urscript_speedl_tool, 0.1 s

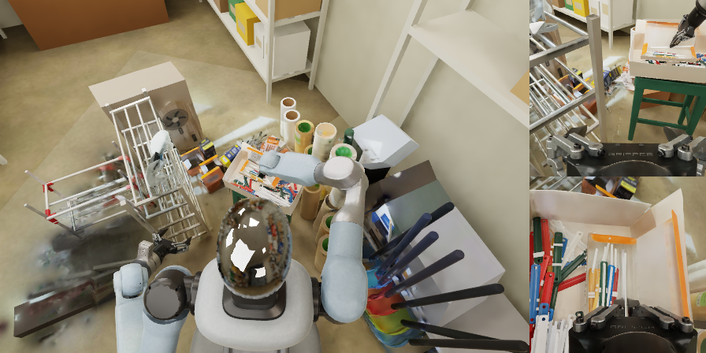R 5 1214 850, -10 87 49, 47 -39 79, 6. L -321 1128 487, 27 57 78, 95 -1 -32, 104. Camera 1708, 1 83 56, 100 -1 0

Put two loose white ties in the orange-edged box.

speedl(in_tool([0.045, -0.023, 0.035, 0.02, 0.21, -0.09]), a=5) # right
rq_move(255) # right
speedl(in_tool([0.000, 0.000, 0.000, 0.00, 0.00, 0.00]), a=5) # left
rq_move(0) # left
